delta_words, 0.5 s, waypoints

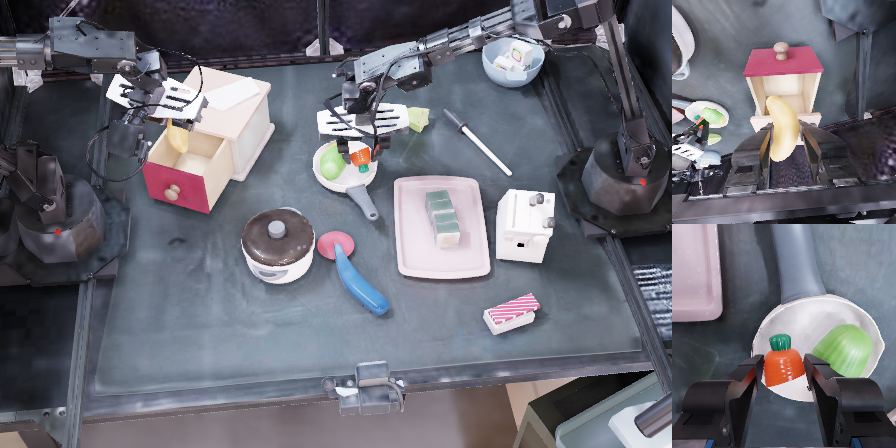R 38 1052 1043, -2 98 20, -100 0 -10, 33. L -258 929 998, 13 94 32, -93 1 36, 31. Camera 1093, 0 76 65, 100 1 0

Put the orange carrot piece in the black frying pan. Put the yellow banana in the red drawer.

R down 1 tipaway 0 open 15 L left 1 down 53 tipaway 1 close 20
